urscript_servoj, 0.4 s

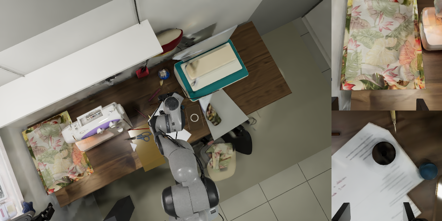R joints -4 17 -9 -126 4 141 -5, 538 -430 107, -2 -1 -100, -20 -98 1, 64. L joints 5 -63 6 -162 2 125 7, 344 358 383, 44 -1 -90, 0 -100 1, 88. Camera 422 -338 1489, 10 -5 -99, -41 -91 0
servoj([-0.0654, 0.2930, -0.1625, -2.1951, 0.0615, 2.4619, -0.0853]) # right
rq_move(71) # right
servoj([0.0786, -1.1029, 0.1116, -2.8359, 0.0314, 2.1874, 0.1296]) # left
rq_move(0) # left

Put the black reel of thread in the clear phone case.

servoj([-0.0841, 0.4050, -0.1537, -2.0984, 0.1017, 2.4890, -0.1086]) # right
